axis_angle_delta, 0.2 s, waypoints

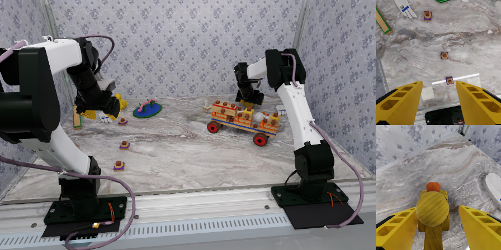R 592 -330 30, 52 -44 -73, -61 -79 4, 69. L 234 290 166, 36 -9 -93, -21 -98 1, 59. Camera -441 78 510, 86 -8 -50, -9 -100 0

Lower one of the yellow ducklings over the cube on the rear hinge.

right position: 1.6 0.1 1.1; rotation: 0.20 -0.81 0.54 3.3; gripper: 7.0
left position: 0.0 0.0 0.0; rotation: 0.85 -0.49 -0.19 0.3; gripper: 5.9
